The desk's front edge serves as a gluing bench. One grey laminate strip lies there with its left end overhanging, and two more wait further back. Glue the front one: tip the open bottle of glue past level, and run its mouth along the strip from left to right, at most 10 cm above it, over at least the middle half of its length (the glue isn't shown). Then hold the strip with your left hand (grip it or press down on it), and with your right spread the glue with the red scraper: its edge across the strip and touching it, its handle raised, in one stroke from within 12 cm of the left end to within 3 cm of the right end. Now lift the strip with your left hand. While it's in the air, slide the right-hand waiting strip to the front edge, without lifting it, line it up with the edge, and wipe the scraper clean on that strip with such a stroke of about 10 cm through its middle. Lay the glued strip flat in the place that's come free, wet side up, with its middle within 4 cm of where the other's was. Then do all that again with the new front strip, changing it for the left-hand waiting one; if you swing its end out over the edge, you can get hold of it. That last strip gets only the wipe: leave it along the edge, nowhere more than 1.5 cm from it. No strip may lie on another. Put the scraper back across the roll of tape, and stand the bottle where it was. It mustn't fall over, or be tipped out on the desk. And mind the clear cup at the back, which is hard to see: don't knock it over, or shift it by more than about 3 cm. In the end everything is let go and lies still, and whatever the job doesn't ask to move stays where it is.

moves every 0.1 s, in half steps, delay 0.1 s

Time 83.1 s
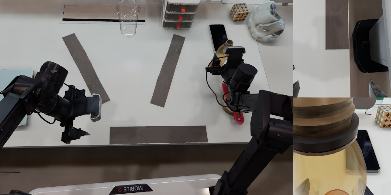C565 R587695390492528596600500508051 L468677311549587500504498400080

R498500500500498500484
hold
hold
hold
hold
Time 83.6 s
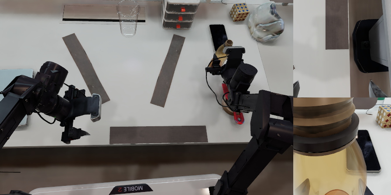C565 R587695390491528596600500509051 L468677311549587500504498400080

R498488500
R494476498
R485454489500498498490
R475432484504496494490
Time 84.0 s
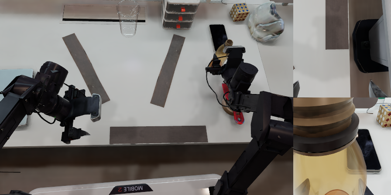C565 R586692389491530595600501509051 L468677311549587500504498400080

R456436472507486487490
R445456461508478479490
R426484450509466469490
R412496445513458463490
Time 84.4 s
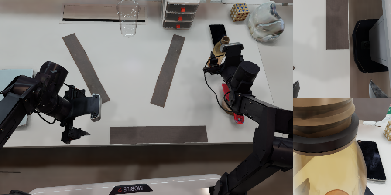C565 R576683383481527594597489522051 L468677311549587500504498400080

R405502440517454459490
R405500440522452458490
R407500440522452456490
R407502440522452456490
